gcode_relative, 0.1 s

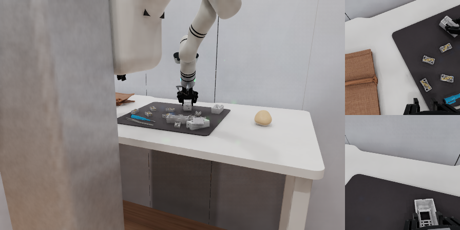R 505 6 35, 61 21 -76, 34 -94 1, 35. L 345 240 157, 24 -11 -97, -42 -91 0, 27. Camera -517 -386 295, 87 40 -28, 41 -91 0

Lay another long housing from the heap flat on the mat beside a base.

T1 G91 G1 X-0.4 Y-0.6 Z-0.3 A0.2 B0.1 C-0.1 S48.0
T2 G91 G1 X0.0 Y0.0 Z0.0 A0.0 B0.0 C0.0 S27.8
